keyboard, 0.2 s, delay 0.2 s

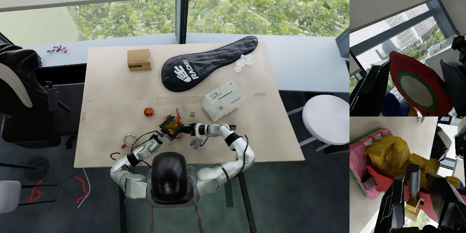R 30 930 256, -86 49 13, -50 -87 -4, 25. L 10 848 273, 72 -33 62, 68 54 -50, 54. Camera 1039, 0 94 33, 100 0 0

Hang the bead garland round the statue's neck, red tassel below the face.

R> d6 r3 s1 z2 L> a2 f3 s5 x1
